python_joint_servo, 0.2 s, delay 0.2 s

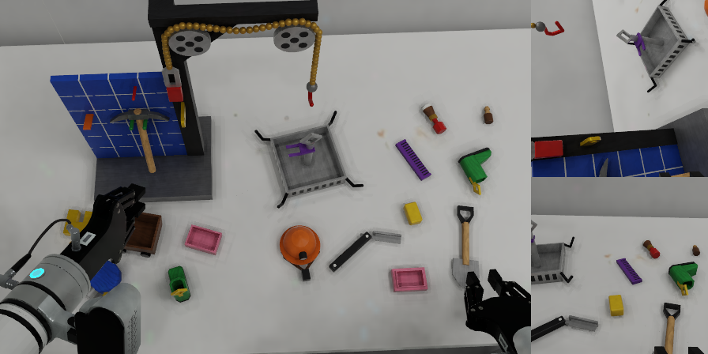R joints -35 104 43 94 -90 -18 -72, 259 -229 62, 81 6 -58, 5 -100 -3, 21. L joints -50 -82 35 -98 51 76 111, 363 193 135, 78 -37 -51, -49 15 -86, 17. Camera 102 53 794, 39 -2 -92, -6 -100 0
right.servo_j([-0.606, 1.823, 0.750, 1.645, -1.577, -0.314, -1.260])
right.gripper.move(0.021)
left.servo_j([-0.876, -1.431, 0.613, -1.706, 0.892, 1.325, 1.944])
left.gripper.move(0.017)

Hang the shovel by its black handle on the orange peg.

right.servo_j([-0.710, 2.109, 0.697, 1.561, -1.408, -0.523, -1.544])
left.servo_j([-0.842, -1.267, 0.607, -1.681, 1.178, 1.133, 1.198])
